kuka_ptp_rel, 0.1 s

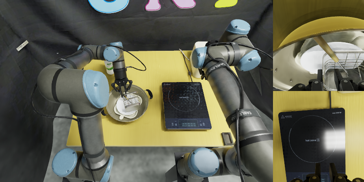R joints -85 -78 -108 -85 96 7, 410 -376 279, 0 9 -100, -4 -100 -9, 17. L joints -97 -117 -93 -101 79 -12, 414 71 91, -63 -12 -76, 17 -99 2, 22. Camera -118 -33 999, 53 2 -85, 0 -100 -2

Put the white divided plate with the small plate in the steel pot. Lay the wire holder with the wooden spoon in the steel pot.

R: GRIP(17.0)
L: PTP_REL {A1 0.08, A2 2.27, A3 3.48, A4 -0.82, A5 1.34, A6 -0.60}
